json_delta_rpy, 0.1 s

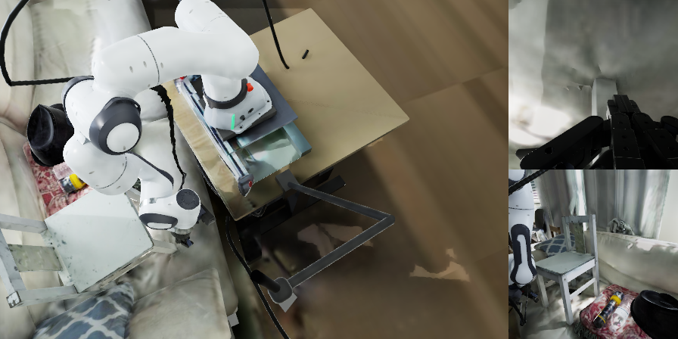R 347 212 48, 28 -1 -96, -19 98 -6, 0. Camera 243 591 1358, -20 -34 -92, -86 51 0

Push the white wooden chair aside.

{"arm": {"position": {"x": 3.7, "y": 0.9, "z": -2.1}, "rotation": {"roll": 0.0, "pitch": -1.3, "yaw": 0.0}}}
